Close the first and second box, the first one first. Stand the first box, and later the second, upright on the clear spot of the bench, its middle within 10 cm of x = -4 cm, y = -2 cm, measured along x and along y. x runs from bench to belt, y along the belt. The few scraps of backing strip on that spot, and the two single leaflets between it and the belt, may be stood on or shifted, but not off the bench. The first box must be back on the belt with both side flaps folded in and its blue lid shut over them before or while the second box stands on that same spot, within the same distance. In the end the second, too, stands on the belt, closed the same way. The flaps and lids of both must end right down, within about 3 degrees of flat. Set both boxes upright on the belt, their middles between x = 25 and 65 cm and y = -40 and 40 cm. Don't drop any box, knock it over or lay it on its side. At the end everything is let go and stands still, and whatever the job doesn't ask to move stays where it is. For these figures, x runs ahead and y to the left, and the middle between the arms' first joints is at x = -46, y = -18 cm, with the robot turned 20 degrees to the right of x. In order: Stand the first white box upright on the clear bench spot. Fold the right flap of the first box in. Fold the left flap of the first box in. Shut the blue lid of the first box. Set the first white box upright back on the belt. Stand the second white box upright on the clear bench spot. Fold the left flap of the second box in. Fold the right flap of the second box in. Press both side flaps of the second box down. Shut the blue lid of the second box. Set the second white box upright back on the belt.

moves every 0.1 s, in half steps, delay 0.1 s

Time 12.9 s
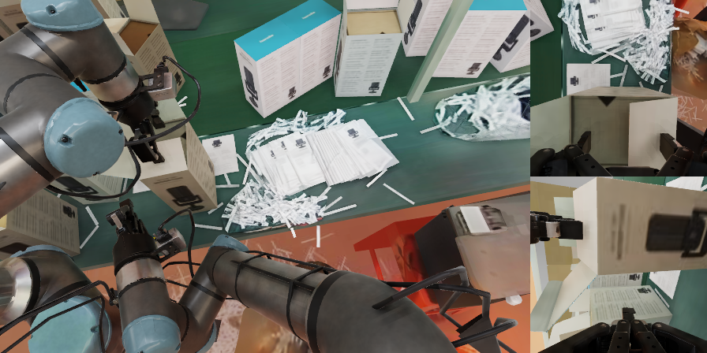C562 R408638308452527583514596477000 L429626336499600500517500401087

R477502545 L492386548
R480504567 L485416583
R484504573 L484462592
R487506571 L484496592
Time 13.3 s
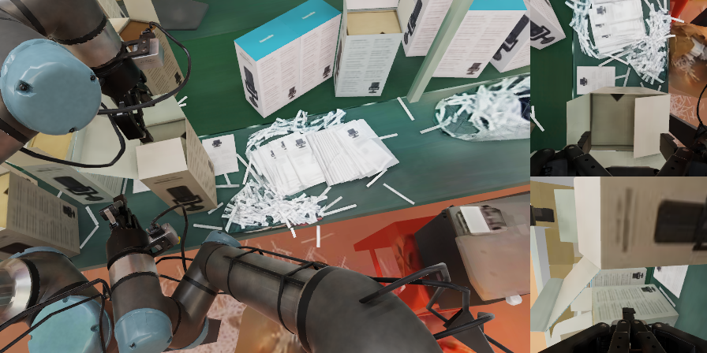C562 R405638312452526584513597478000 L429613341499600500517500401087

R489502553 L490532562
R489498534 L495556534
R487490519 L504554480
R486482510 L511546434
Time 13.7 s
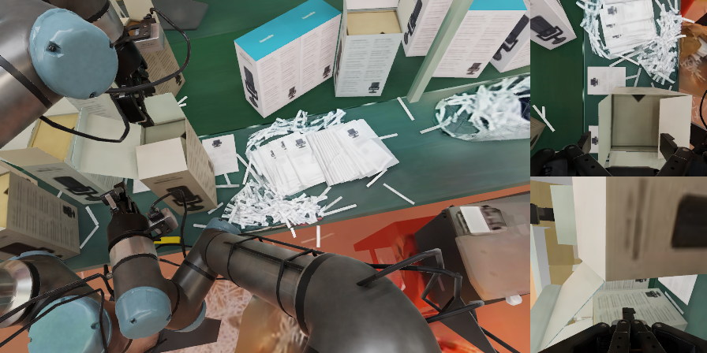C562 R403637319452526584513597478000 L427615349500600500517500401087

R486476504 L514538418
R485470501 L515534417
R487466500 L511538436501500498469
R489464501 L508544456501500498469
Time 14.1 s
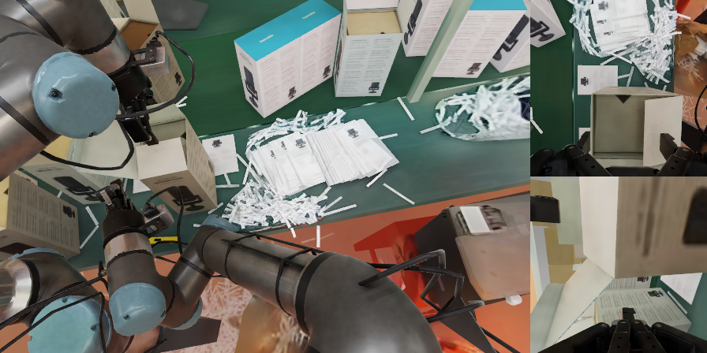C562 R402635320452526584513597477000 L428620341499600500517500401087

R492466499 L504546474501500498460
R494466500 L503546486500500500460
R496466501 L503540492500500500465
R496466501 L503534497500500500482
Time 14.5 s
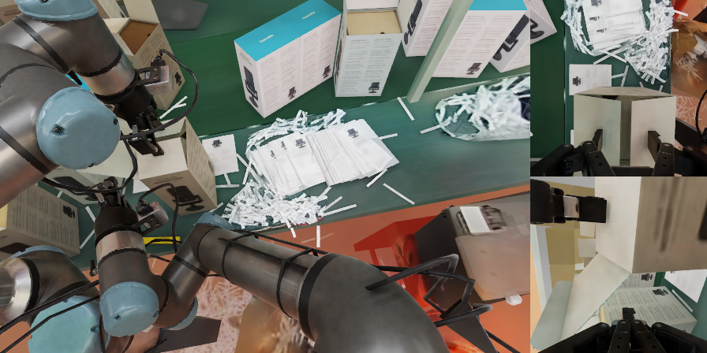C562 R401631319452526584513597477000 L429625337500600500517500401056

R497464501 L503524499500500500490
R497462501 L502514501500500500495
R502458501 L504484501
R506454502 L508456503
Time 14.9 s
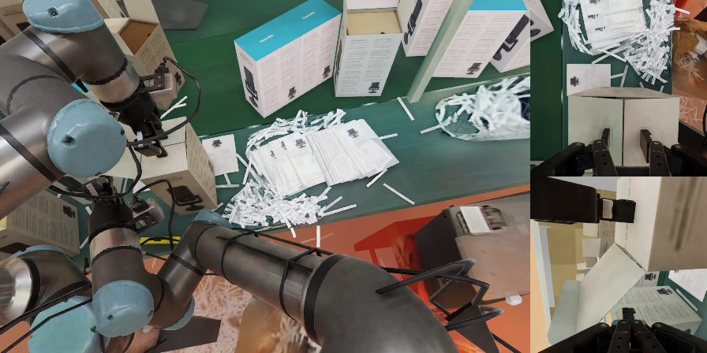C562 R401627319452526584513597477000 L429628336500600500517500401043

R511450504 L511414504
R518448504 L515376505
R527450507 L510348501
R533450509 L504330499
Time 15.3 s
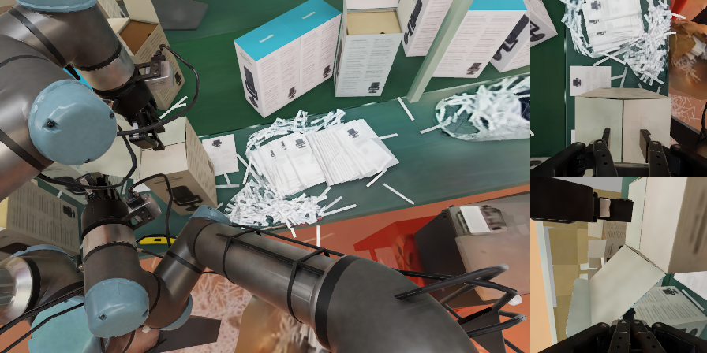C562 R402621319452526584513597478000 L430620337500600500517500401042

R537454508 L495332496
R541458509 L488340492
R541464509 L468376489
R543468510 L448406485
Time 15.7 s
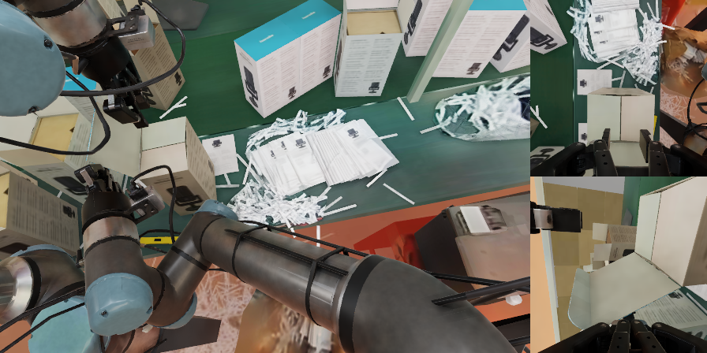C562 R406616320452526584513597478000 L430600336500600500517500401042

R537476508 L435438485
R534482507 L427458484
R523488506 L443474487
R515492505 L461486491
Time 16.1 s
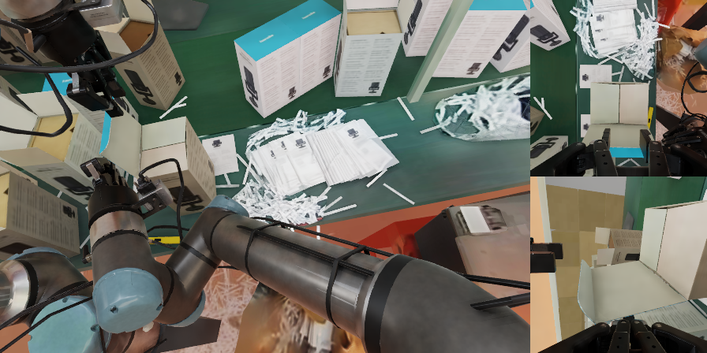C562 R410612321452526584513597478000 L424591334500600500517500401042

R509496503 L478492497
R504498501 L488496498
L494496500
L497498501
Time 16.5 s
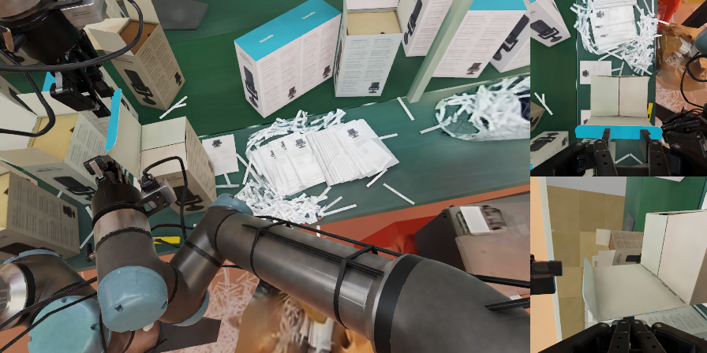C562 R412612321452526584513597478000 L420590333500600500517500401042

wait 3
R497500501 L503508503
R494500500 L509518505
R492500499 L511532506
R490502499 L511544506
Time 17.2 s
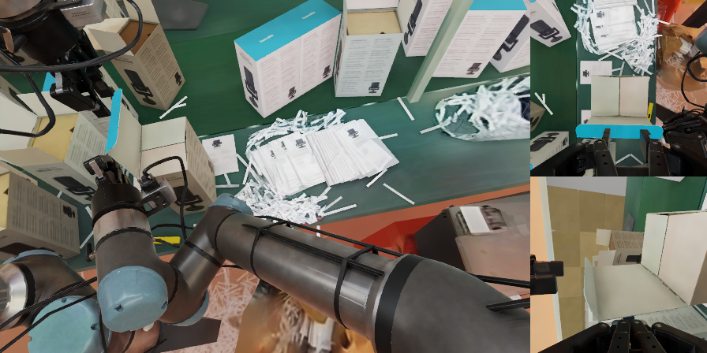C562 R412611321452526584513597478000 L420591334500600500517500401042

R492504499 L509552503
R494504500 L508556503
R496504501 L504552501
R496504499 L502546501
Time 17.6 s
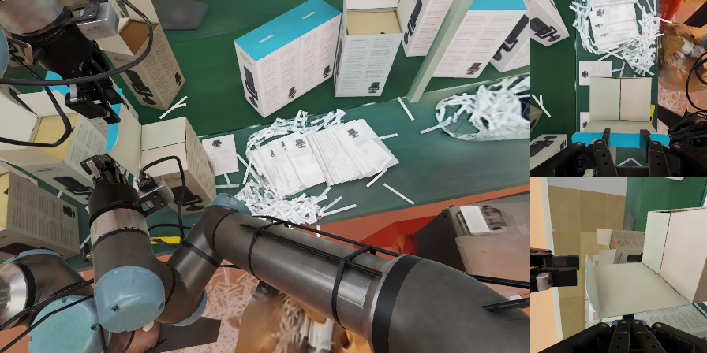C562 R411611321452526584513597478000 L421596334500600500517500401042

R498504499 L500534500
R498504499 L500526500
L498516499
L500510500
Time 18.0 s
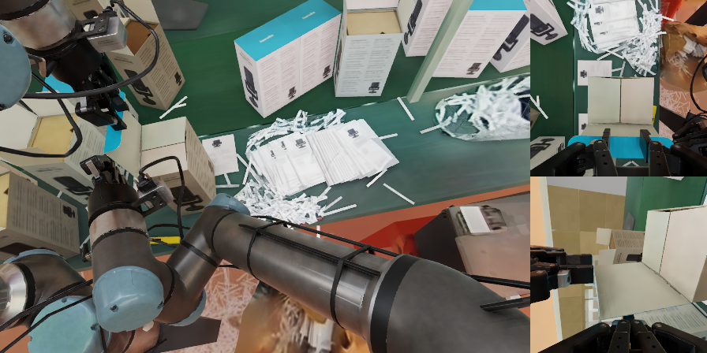C562 R411611321452526584513597478000 L421601334500600500517500401042

L500506500
hold
hold
hold
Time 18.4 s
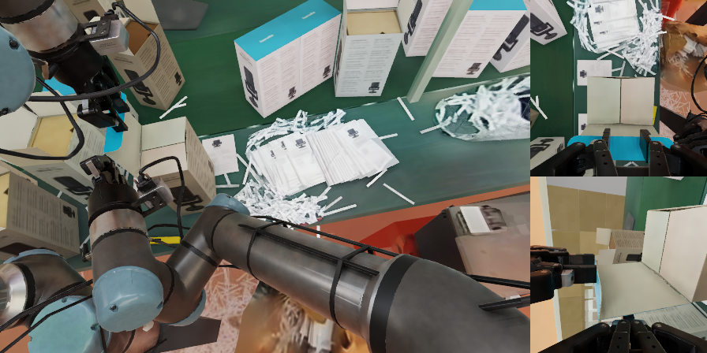C562 R411611321452526584513597478000 L421602334500600500517500401042

hold
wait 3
R504500501498500499500 L494480498
R508498503496500499500 L488458498
R527494509483498501500 L474456496500500500495
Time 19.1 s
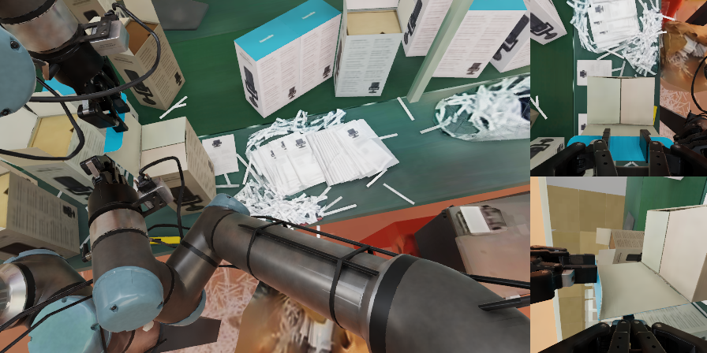C562 R411612321452526584513597477000 L421602334500600500517500401042

R545486517472496501500 L463460496500500500495
R573488527454496504500 L445478494500500500492
R597496537442494504500 L430494496500500500492
R615522547431494504500 L432510496503500499492
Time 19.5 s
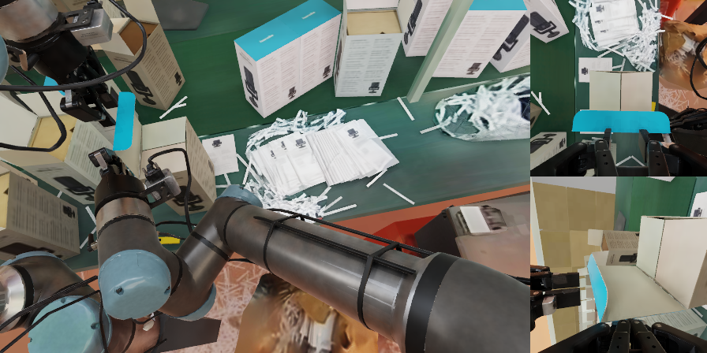C562 R415611323451535580513594467000 L417597334500600500517500401038

R625544554423494504500 L438522496503500499494
R609564557423496504500 L454544498518502491493
R590578559425498503500 L469560498532504485495
R577570553439500499500 L479578499552506477494
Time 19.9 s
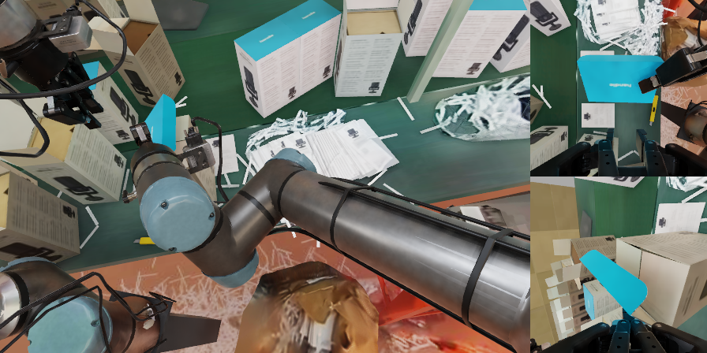C562 R428616330448556565514580441000 L410600333501600502517502401032

R568558548453502497500 L487592500564508471495
R585534543466506493514 L491602501564508471500
R602514540477508492506 L496608501560506471500
R596504534484508491514 L500610500544504481500
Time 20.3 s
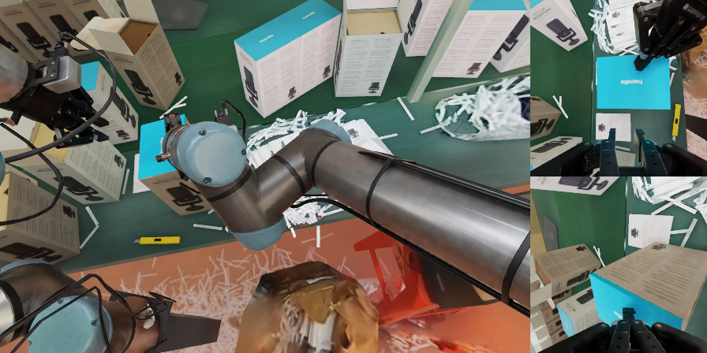C562 R438624336450570551514565425000 L408610334512596525515524404027

R586504527489508490514 L504612499528502486500
R554528520491508489513 L510612501515502492500
R528552518493506489512 L516614501508502496500
R508568513494506492514 L518600502
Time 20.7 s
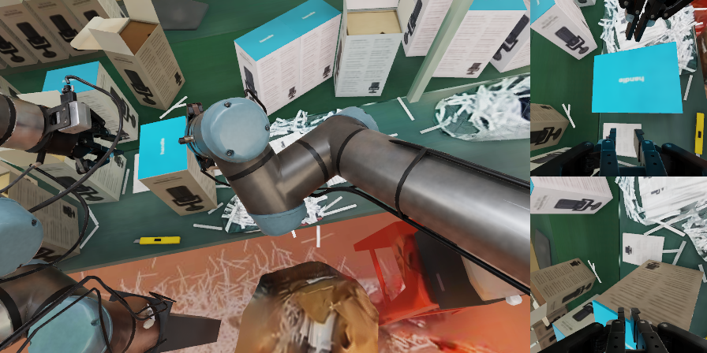C562 R448626339454575548514560421013 L408624334519590539516536408026

R498578512496504492511 L518586502
R495562509497504495506 L514560503
R496542505 L510538501
R497524503 L506520502
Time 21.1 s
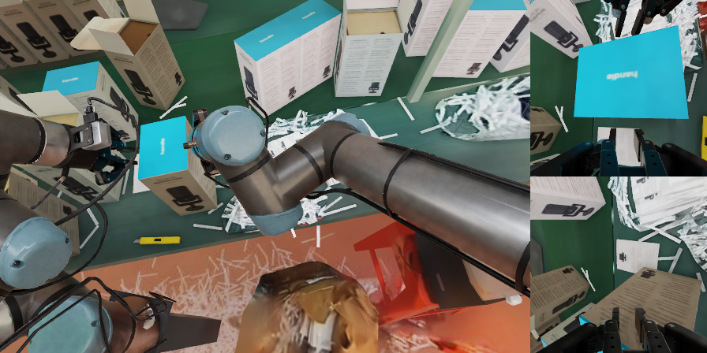C562 R448634341458577548514558420024 L410634334520590540516537409026

R499512502 L504510501
R500506500 L502506501
hold
hold
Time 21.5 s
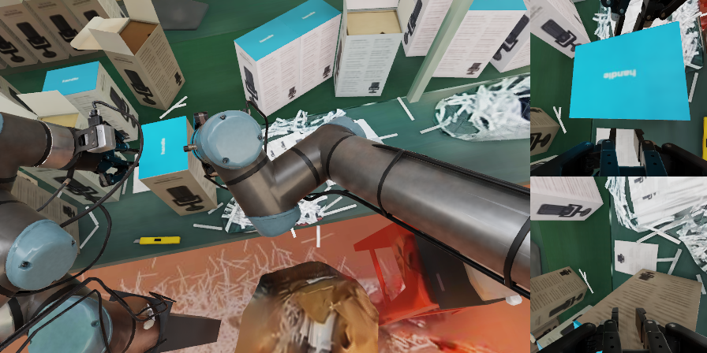C562 R448636341458577548514558420025 L410636334520590540516537409026

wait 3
R494500500 L508500501
R490500499 L515500501
R484498497 L522500503
R478496497 L527500503
R478496497 L524500504
R478498497 L522498503
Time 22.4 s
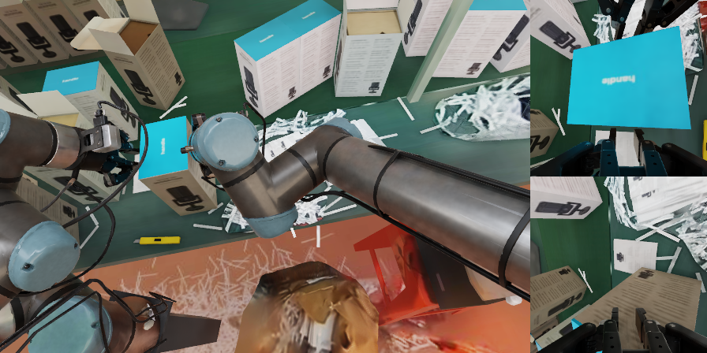C562 R446637341459577548514558420025 L413636334520590540516537408026

R484498499 L516496503
R489498501 L512496502
R492484499 L508484501
R494472500 L506472500
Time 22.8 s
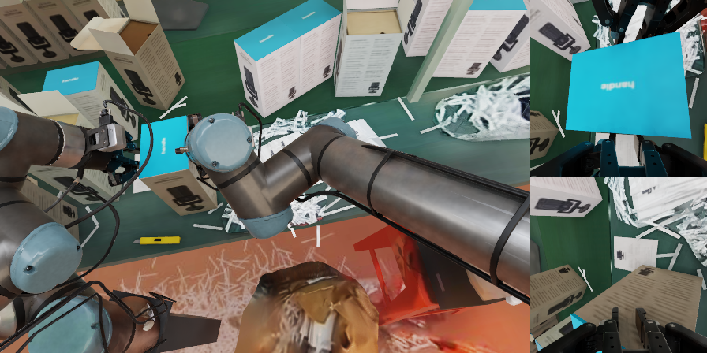C562 R445637341459577548514558420025 L414636335519590540516537409026

R496464499 L504464501
R494456498 L504456501
R494460498 L504464501
R494468498 L502474501
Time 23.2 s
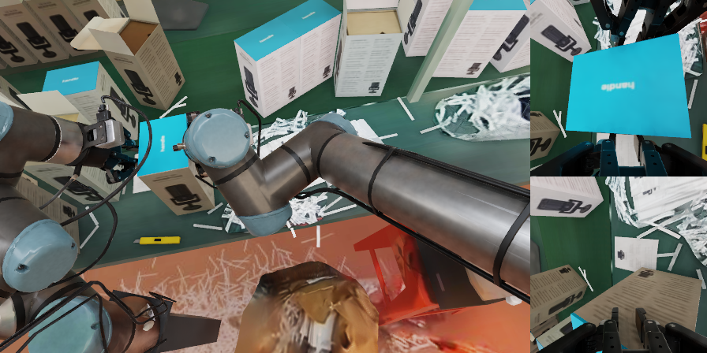C562 R445635341459578548514557419025 L415633335519590539516537408026

R496476499 L502482501
R496482499 L502488501
R496484499 L502490501
R496486499 L502492501
